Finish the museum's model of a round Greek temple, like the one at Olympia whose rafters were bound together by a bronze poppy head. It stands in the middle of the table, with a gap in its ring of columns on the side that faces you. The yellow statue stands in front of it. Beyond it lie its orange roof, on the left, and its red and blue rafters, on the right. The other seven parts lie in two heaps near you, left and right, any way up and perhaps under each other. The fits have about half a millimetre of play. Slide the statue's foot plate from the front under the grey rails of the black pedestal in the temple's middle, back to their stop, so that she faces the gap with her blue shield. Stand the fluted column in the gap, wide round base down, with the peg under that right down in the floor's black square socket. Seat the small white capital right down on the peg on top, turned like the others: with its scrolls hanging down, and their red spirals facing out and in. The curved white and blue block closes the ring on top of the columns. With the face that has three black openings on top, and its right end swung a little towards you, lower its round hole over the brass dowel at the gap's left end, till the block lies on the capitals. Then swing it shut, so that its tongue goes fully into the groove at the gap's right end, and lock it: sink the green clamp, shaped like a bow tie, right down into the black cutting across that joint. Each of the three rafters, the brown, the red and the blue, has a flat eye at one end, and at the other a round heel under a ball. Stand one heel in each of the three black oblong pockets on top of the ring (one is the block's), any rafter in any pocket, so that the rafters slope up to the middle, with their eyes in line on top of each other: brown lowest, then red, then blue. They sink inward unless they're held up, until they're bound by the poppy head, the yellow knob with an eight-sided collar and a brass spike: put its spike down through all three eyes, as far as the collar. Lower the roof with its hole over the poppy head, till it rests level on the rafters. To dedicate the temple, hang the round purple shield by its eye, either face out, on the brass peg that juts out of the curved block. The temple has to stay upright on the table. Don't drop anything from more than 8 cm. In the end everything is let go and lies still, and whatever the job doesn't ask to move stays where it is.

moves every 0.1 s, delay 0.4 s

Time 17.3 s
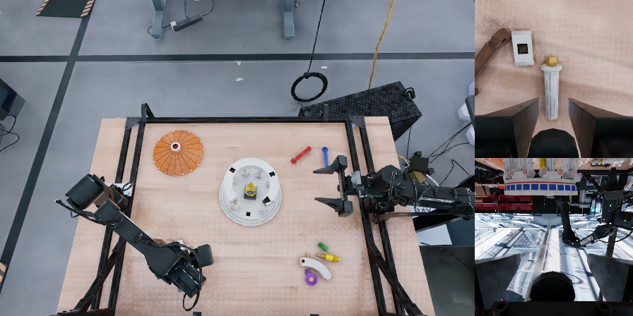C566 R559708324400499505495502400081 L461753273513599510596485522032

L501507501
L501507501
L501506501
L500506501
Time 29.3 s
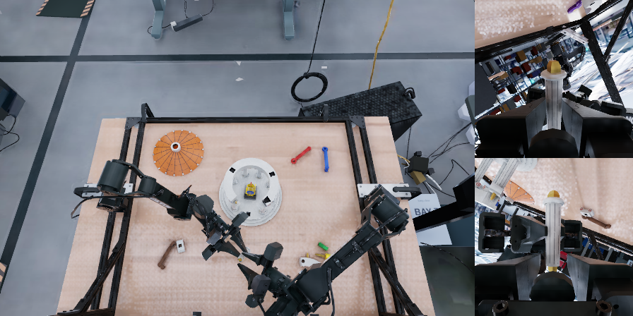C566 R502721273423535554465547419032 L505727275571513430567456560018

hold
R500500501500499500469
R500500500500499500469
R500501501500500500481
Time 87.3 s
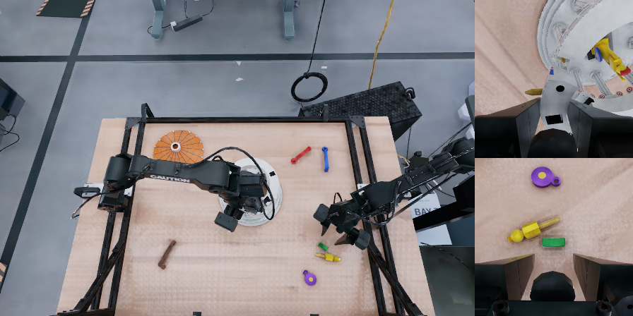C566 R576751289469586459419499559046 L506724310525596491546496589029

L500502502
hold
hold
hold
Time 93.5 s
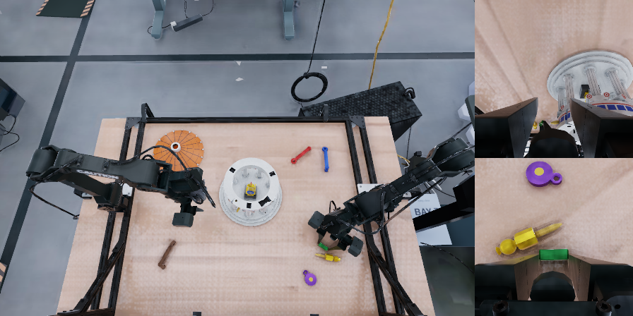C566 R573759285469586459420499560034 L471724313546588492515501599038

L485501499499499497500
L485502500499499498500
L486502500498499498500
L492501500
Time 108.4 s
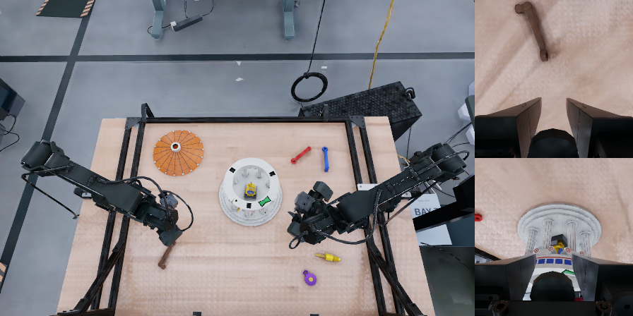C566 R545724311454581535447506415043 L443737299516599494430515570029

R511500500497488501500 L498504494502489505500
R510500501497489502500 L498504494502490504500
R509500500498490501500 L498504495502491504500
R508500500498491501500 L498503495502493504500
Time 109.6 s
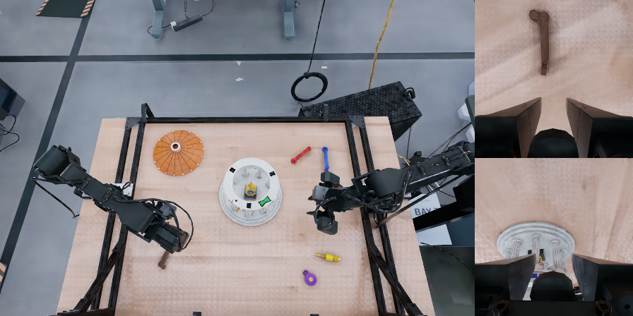C566 R557725311445584505483495402043 L441740294502600503412501547029

R504499500500496502500
R504499500500496502500
R504499501500495502500
R504499500500495502500
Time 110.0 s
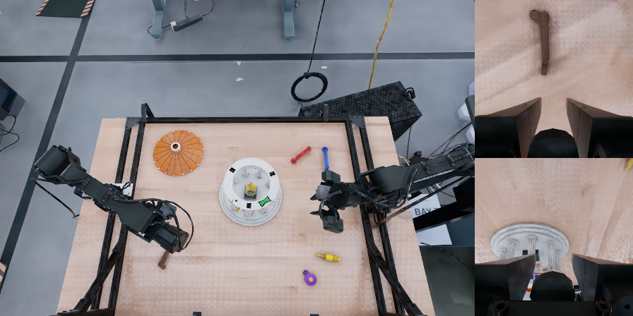C566 R559725311444583500491494401043 L441740294502600503412501547029

R505499501499495503500
R504499500500495503500
R504499500500495502500
R503499500500496502500
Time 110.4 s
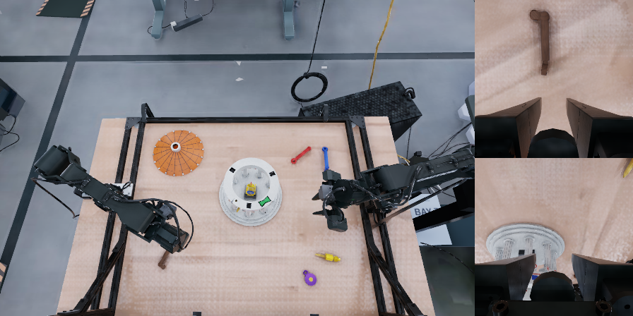C566 R561725311442582497497494400043 L441740294502600503412501547029

R502499501
hold
hold
hold
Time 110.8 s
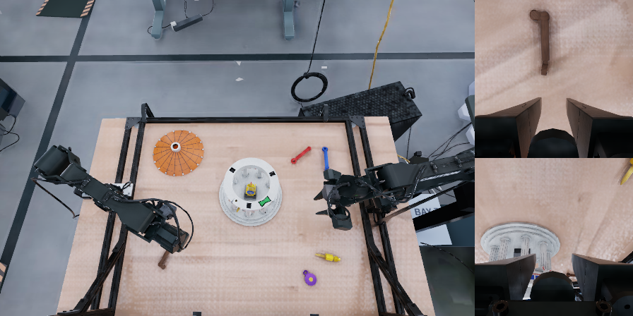C566 R563726311441580492504493400043 L441740294502600503412501547029

hold
R499498500
hold
hold
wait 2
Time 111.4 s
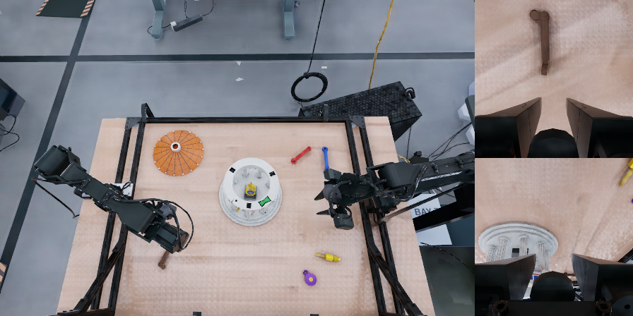C566 R563725311440580492505493400043 L441740294502600503412501547029

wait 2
L496507487
L492514474
L492513477
L493513477
L492516474
L491516471500499500500
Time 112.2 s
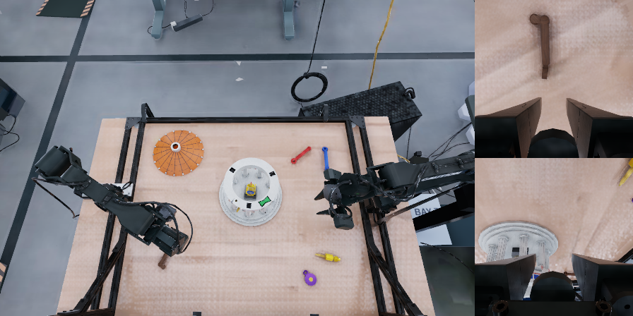C566 R563725311440580492505493400043 L440743289502600503412501547029

L494511481
L497512488
L499515492
L499516495
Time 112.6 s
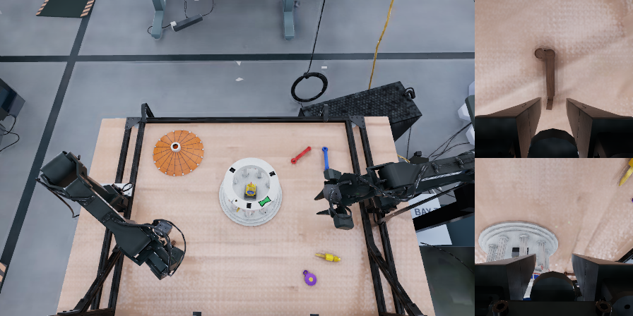C566 R563725311440580492505493400043 L436749279502600503411500546029

L499511497
L500509499
L500508499
L500508500
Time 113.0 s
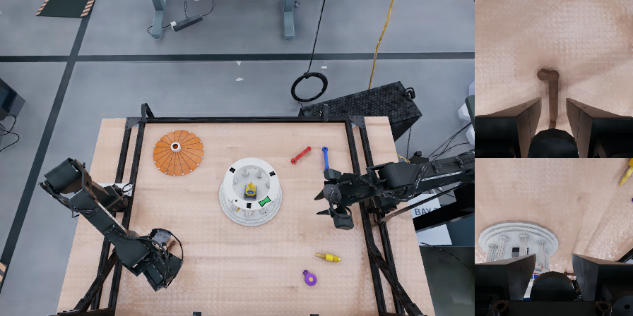C566 R563725311440580492505493400043 L435754276502600503411501546029

L500506500
L500505501
L500505500
L500506501
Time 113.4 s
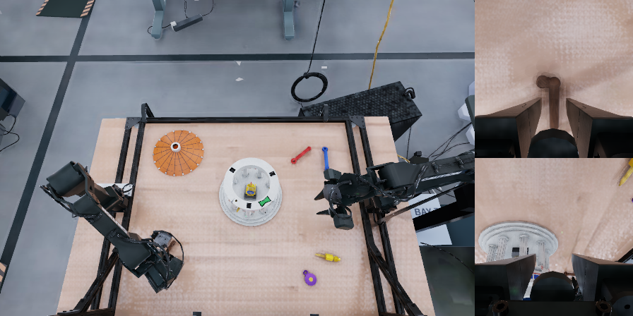C566 R563725311440580492505493400043 L435758275502600503411501546029

L500505500
L500503500
hold
L500500500500500500471
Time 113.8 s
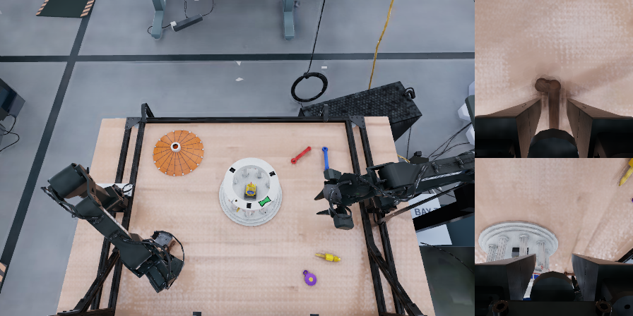C566 R563725311440580492505493400043 L435760275502600503411501546029

L500500500499500500471
L500500500500500500484
L500501501500500500488
L500500500500500500488
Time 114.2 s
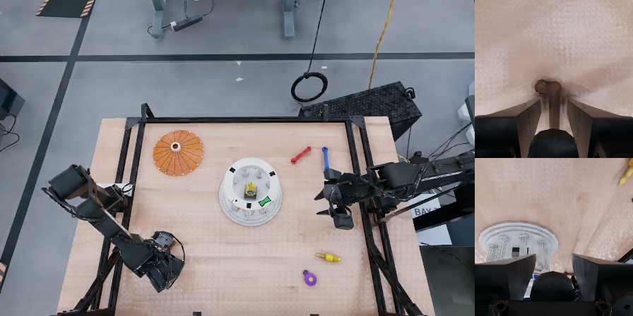C566 R563725311440580492505493400043 L435760275502600503411501546016

L500500500500500500488
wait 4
R497499498498502500500 L500494500
R493498495495504499500 L500488500
R491497494494505499500 L501484500
R490497494494505500500 L501484500
R491498494494505499500 L501484500
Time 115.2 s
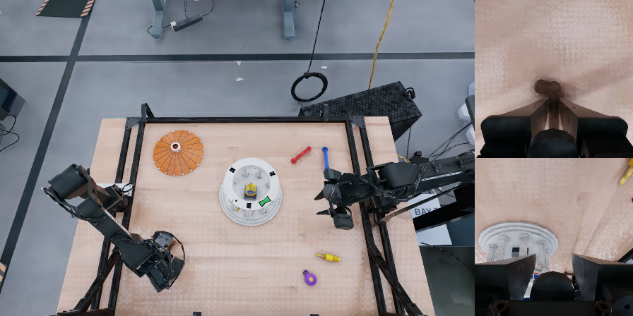C566 R563725311440580492504493400043 L436760275503600503411501546013

R493497496496503500500 L501489499
R494498496496503500494 L504491500502503498490
R492498494495504499494 L508489500503505496490
R490497493494505499500 L511487500503506495490
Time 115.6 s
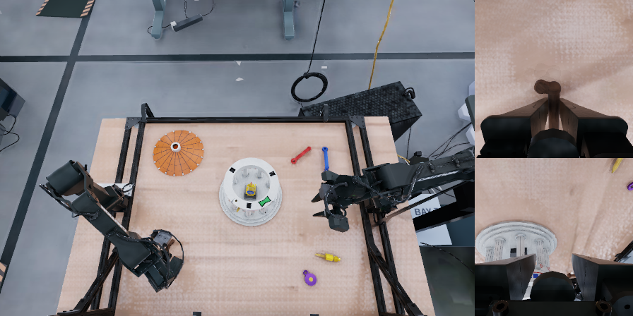C566 R559724309440579490496485401043 L436754276502600503411501546013

R490497493494505499500 L510488501504505496490
R491497494495504500500 L510488500503505496490
R494498496497503500500 L507492500502504498490
R492497495495504499500 L509495500503505497490
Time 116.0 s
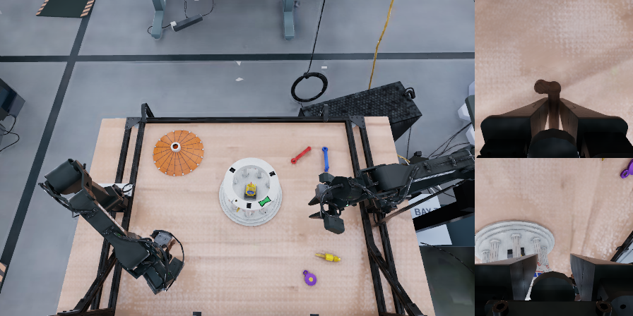C566 R556723307440579488490478403039 L438750275506600506414502551013

R489497493494505499500 L512495500504506496490
R487496492492506499500 L514495502505507495490
R488496492493506499500 L514495501505507495490
R488496492493506499492 L514496502506507495490
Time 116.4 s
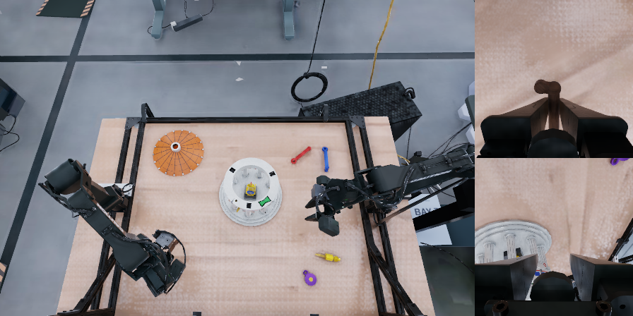C566 R553723305440579486485472405039 L442747276510599509417503556013

R488496491492506498492 L515496501506507495490
R488496492492506498495 L515496500506507495490
R488496492493506499500 L513496500506507495490
R488496491493506499500 L514495501506507496490
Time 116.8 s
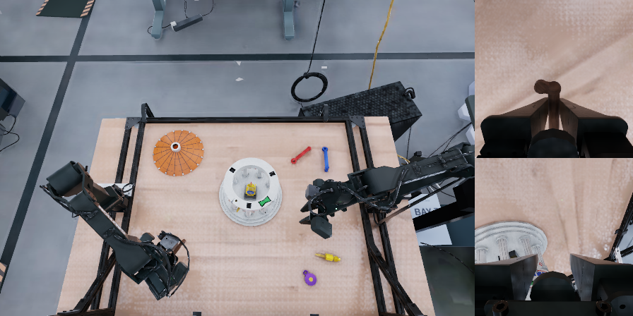C566 R548721301440578483477463410036 L447745276518597515424504564013

R488496491492506498500 L514495501507507496490
R488496492492506498500 L515495500507507496490
R488495492492506498500 L514496500507507496490
R488496492493506498495 L515495500506507496490
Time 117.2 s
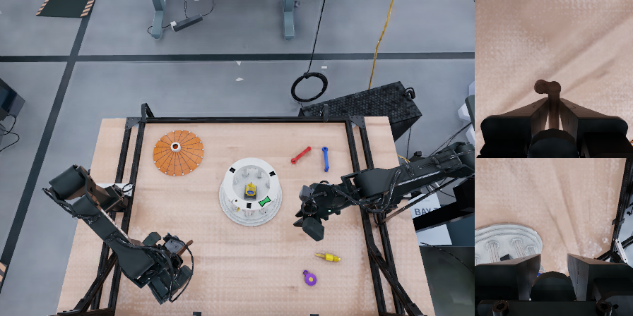C566 R543720298440578480469455417032 L453744276526594521431503572013

R487495491493506498495 L514496500507507496490
R488497491493506498500 L515495500507506496490
R488497492493506498500 L514496501507506496490
R488497492492506498500 L514496500507506497490
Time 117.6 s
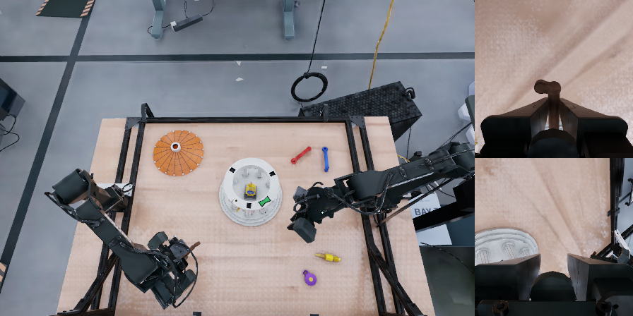C566 R538718296441577478460447425030 L459742277533591527438499579013

R488496492492506498500 L514495501508506497490
R487496492492506497500 L515494500508506497490
R488496492493505497500 L514495501508506497490
R488496492493505498500 L514496501508506497490
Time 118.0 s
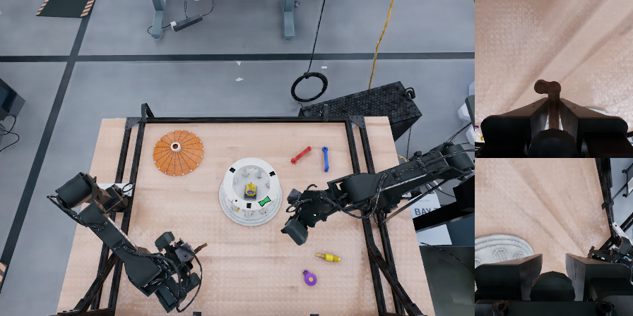C566 R534717292441577475452442434028 L464741277539586532445494584013

R488496491493506498500 L514496501509505497490
R487496491492506497500 L515495500509505497490
R488496492492506497500 L515495500508505498490
R488497492493505497500 L514496501508505498490
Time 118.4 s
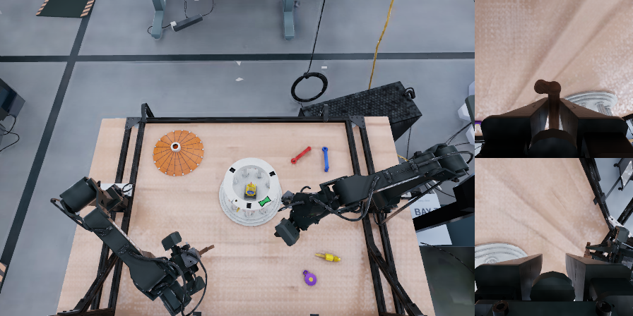C566 R529716289441576472445437445028 L470740277545581538452486587013

R488498492493506497500 L514495501509505498490
R488498491493506497500 L514495501509504498490
R487497491493506497500 L514495500508504498490
R492498495496503498500 L509497501506503499490
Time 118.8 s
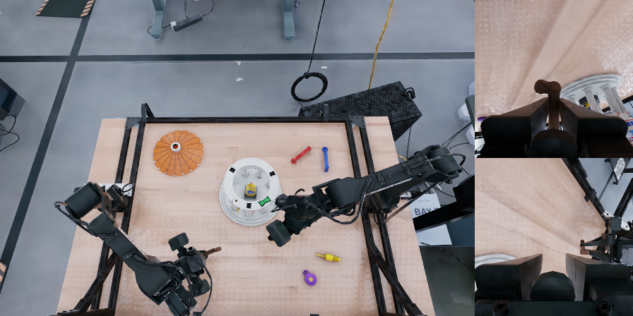C566 R524715286442575469439434456028 L476738278550575544458477588013

R493502495497502499500 L507497499504502499490
R491507495 L507497500504502499490
R489507493498501499500 L508497501505502499490
R489507492498502499500 L509497500506503499490
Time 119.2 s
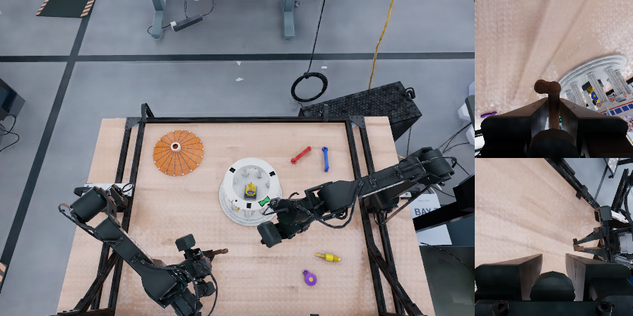C566 R519714283442574467433433467027 L481737278555568549463468587013

R489507493497502499500 L509497500506503498490
R488508493497502499500 L509496500506503499490
R490507494 L508496500505502499490
R494504496 L510496500506502499490
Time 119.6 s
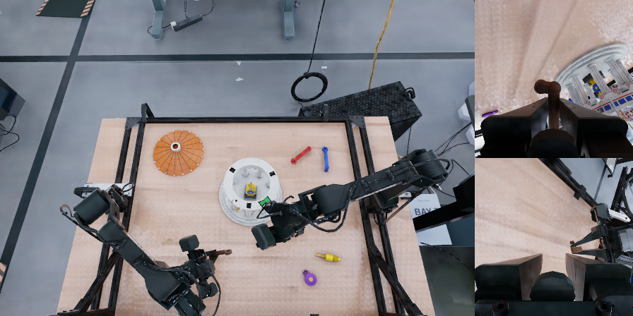C566 R516716281443574466432433470027 L483736278557565551465463586013

R498500499 L513496500509503499490
L515495500510503499490
L514495500510503499490
L507497500505502499490
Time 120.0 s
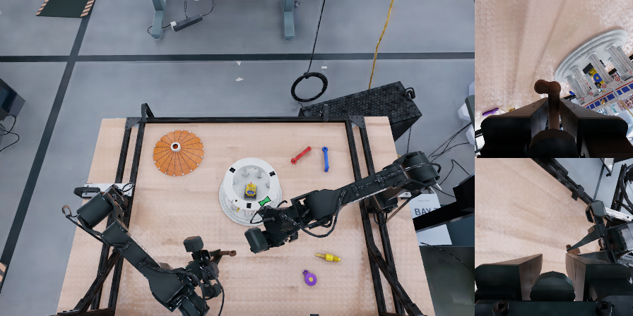C566 R512719278443574465431433473027 L487735278559560554467456584013

L507497500505501499490
L509497500506501500490
L510496500507502500490
L509497500506502500490
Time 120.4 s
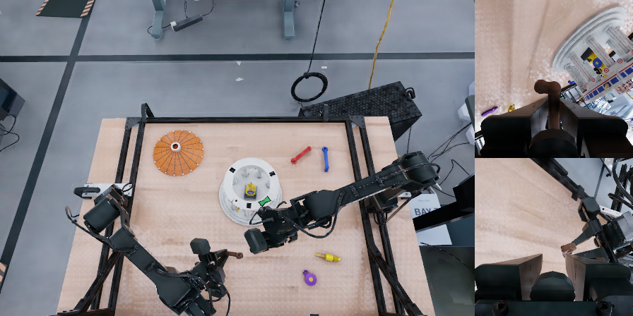C566 R512719278443574465430433473027 L492734278562552558471446579013

L508497500506502499490
L507496500505501499490
L506497500504501499490
L505498500503501500490
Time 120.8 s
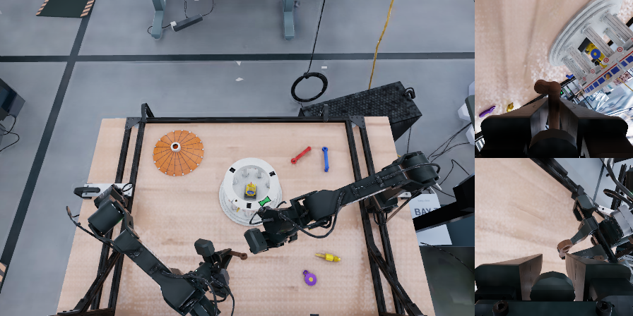C566 R512719278443574465431433473027 L495733279563547561473440575013

L505499499503500500490
L505498500504500500490
L505498500504501500490
L505497500503501500490
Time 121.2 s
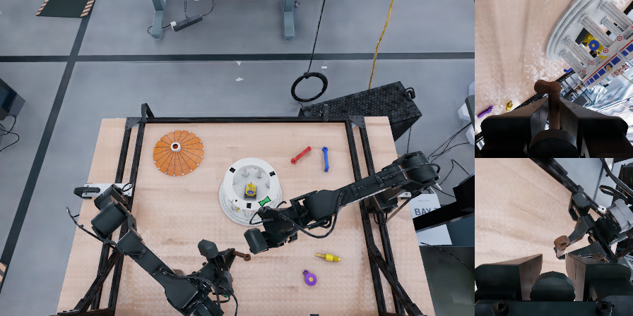C566 R512719278443574465431433473027 L498733279565543563473436572013

L505498500503500500490
L505498500503500499490
L505498500504501499490
L505498500504501500490
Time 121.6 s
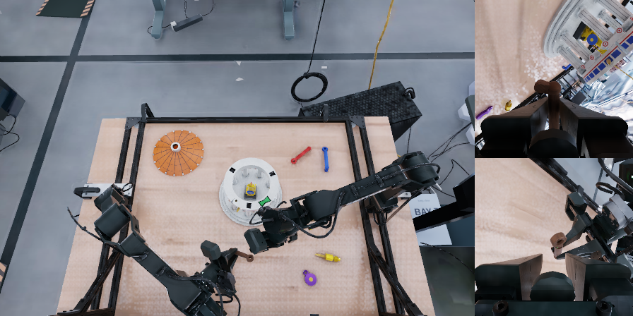C566 R512719278442574465431433473027 L500732279565540564475432569013

L505498500504501500490
L505498500503500500490
L503498499
L502499500
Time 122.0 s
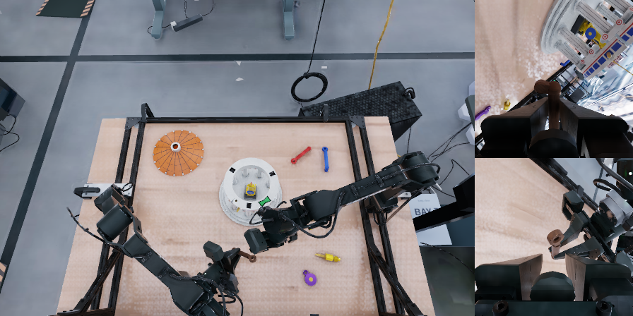C566 R512719278442574465431433473027 L502732279566537566475428565013

hold
hold
hold
hold
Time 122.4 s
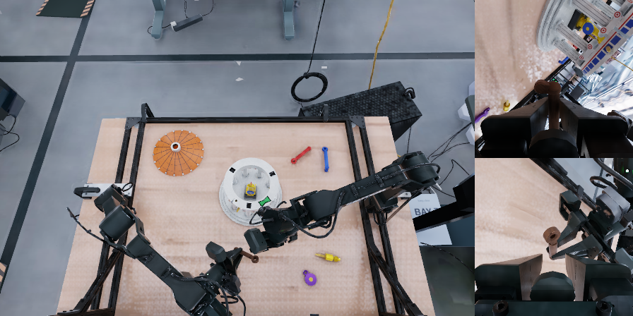C566 R512719278442574465431433473027 L503732279566535567475427563013

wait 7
R498503498499501500500
R496507497
R496508496499501501500
R496507497
R496507497499500501500
R496506497
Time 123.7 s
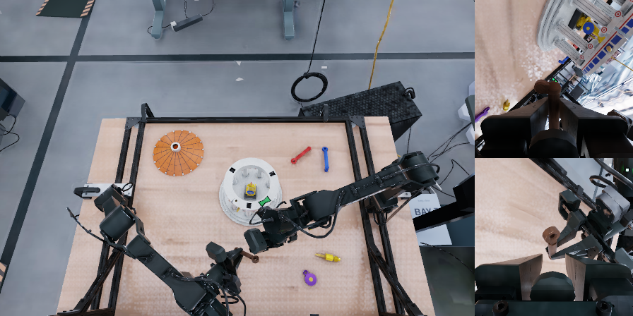C566 R511720278442574465430433474027 L503731279566535567475427563013

R497505498499501500500
R498503499
R499504498
R498504498
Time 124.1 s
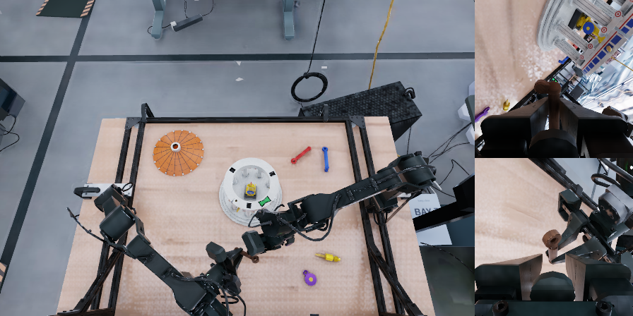C566 R510722277441572465432432475027 L503731279566535567475427563013

R497505498
R496504499
R497504498
R496503498
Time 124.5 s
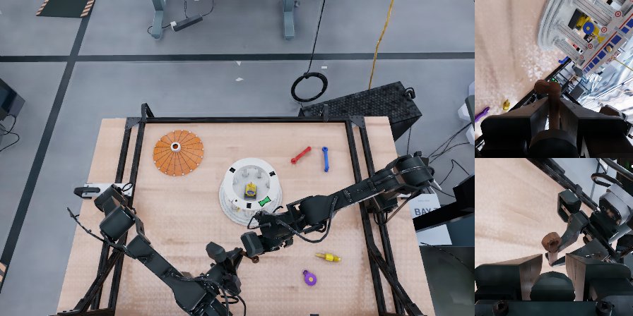C566 R509724276441572464431431476027 L503731279566535567475427563013

R497504498
R497504498
R497504498
R497503499
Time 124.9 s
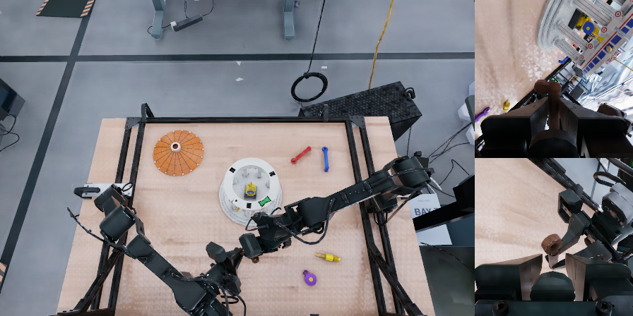C566 R508725275441572464431432476027 L503731279566535567475427563013

R499502499
hold
R500500500499500501473
R500501500499500500473
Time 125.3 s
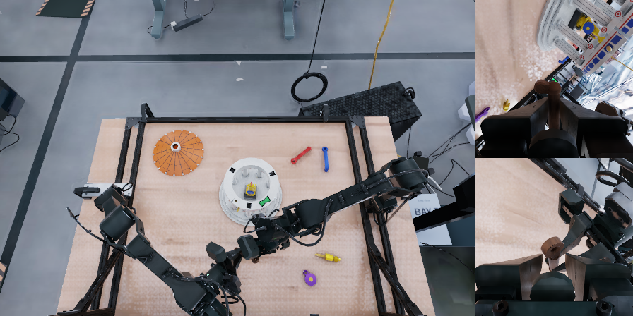C566 R507727275441572464431432476027 L503731279566535567475427563013

R500500500500500500485
R500500499500500500489
R500500500500500500489
R500500500500500500489
